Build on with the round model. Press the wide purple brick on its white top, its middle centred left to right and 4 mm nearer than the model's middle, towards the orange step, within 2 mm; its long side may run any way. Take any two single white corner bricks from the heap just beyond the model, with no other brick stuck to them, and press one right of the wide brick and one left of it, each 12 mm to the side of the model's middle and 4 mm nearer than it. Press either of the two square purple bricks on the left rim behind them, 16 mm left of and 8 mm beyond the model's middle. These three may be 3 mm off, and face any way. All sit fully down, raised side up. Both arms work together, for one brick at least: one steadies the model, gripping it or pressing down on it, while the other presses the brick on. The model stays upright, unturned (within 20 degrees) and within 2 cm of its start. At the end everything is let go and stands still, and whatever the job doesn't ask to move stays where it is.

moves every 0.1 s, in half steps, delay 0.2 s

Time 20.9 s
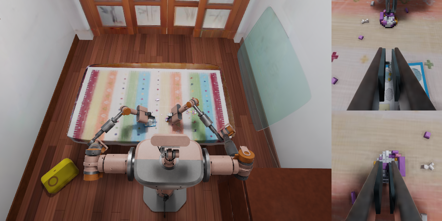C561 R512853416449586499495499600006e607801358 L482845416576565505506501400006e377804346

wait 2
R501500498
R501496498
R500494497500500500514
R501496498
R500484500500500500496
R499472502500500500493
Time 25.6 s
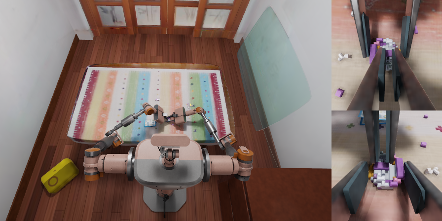C561 R511855416418557497496500600039e610810346 L509852416555583501504499400006e407801361

hold
L503502497501498498500
hold
hold
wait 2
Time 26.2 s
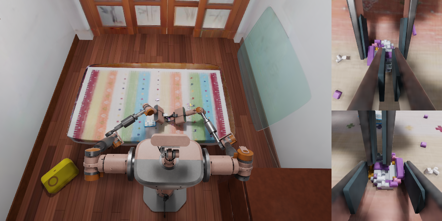C561 R511855416418557497496500600039e610810346 L510852415556583502504500400006e407801360

L499500502
L497500503
hold
hold
hold
hold
hold
L499500502
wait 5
L500502500
L498504499
hold
L499502502
L499504502
L498506499
L498504499
L500504500
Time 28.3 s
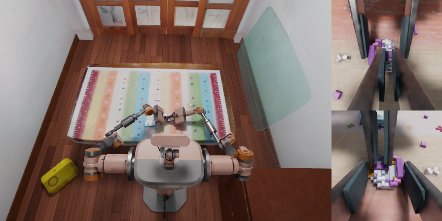C561 R511855416418557497496500600039e610810346 L510853416557582502504500400006e407801360

L499506502
L500500500
hold
hold
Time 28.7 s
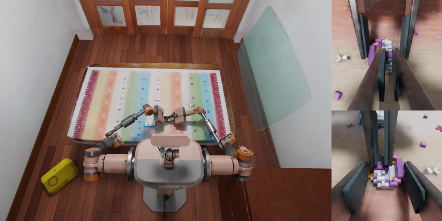C561 R511855416418557497496500600039e610810346 L510853416557582502504500400006e407801360

hold
L498500499
L500496497
L500494497500500500514
L498496499
L500484500500500500496
L500472500500500500492
L487482526498516496500
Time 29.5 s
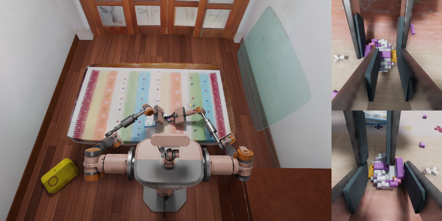C561 R511855416418557497496500600039e610810346 L510852415556583502504499400014e407800361

L473494550497534495500
L463498565491538495513
L459502573491540495513
L472508554492532494500
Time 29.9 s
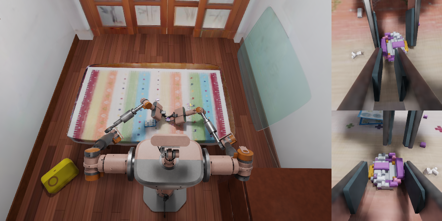C561 R511855416418557497496500600039e610810346 L504850423557581488481498402022e410792369

L484518533493522497500
L494520513496510499500
L496516502500496500500e494500501
L500506500
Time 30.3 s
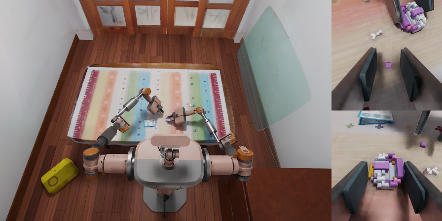C561 R511855416418557497496500600039e610810346 L500853431556579474463496407025e420778378

L497504497
hold
hold
hold
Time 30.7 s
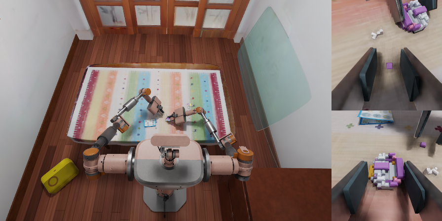C561 R511855416418557497496500600039e610810346 L500854431557579476464497407025e419778378

hold
L497500500
L493500502
L494500501
L497502500
hold
L500502500
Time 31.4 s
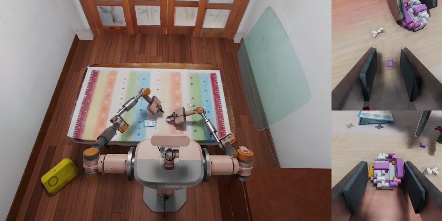C561 R511855416418557497496500600039e610810346 L499854431557579476464497407025e419778378

hold
Le489496504
Le489496504
hold
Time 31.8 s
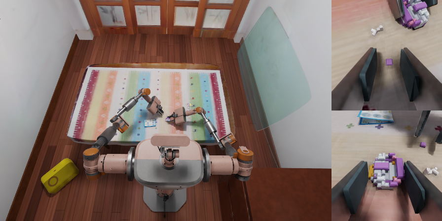C561 R511855416418557497496500600039e610810346 L499854431557579476464497407025e419778378

hold
hold
hold
L499502502500498500488
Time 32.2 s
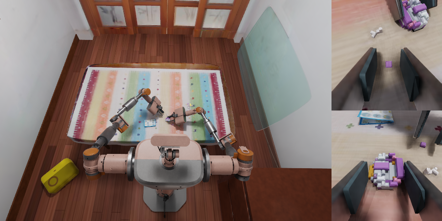C561 R511855416418557497496500600039e610810346 L499854431557579476464497407025e418777379

L497502503500498500488
L496502502
L499500502
L499502502503498500500
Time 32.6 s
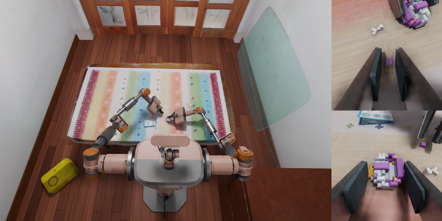C561 R511855416418557497496500600039e610810346 L499855431557579476465497406014e417778379

L500504500e480504499
L498506499
L497506500501498498500
hold
